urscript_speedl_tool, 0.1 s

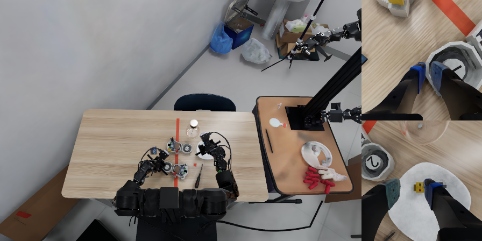R 136 1207 518, -32 76 57, 87 0 49, 27. L -96 1266 421, 38 84 38, 71 0 -70, 7. Camera 1291, 0 87 49, 100 -1 0

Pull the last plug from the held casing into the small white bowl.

speedl(in_tool([-0.043, -0.114, -0.024, 0.19, 0.06, -0.18]), a=5) # right
rq_move(166) # right
speedl(in_tool([0.000, 0.000, 0.000, 0.00, 0.00, 0.00]), a=5) # left
rq_move(255) # left
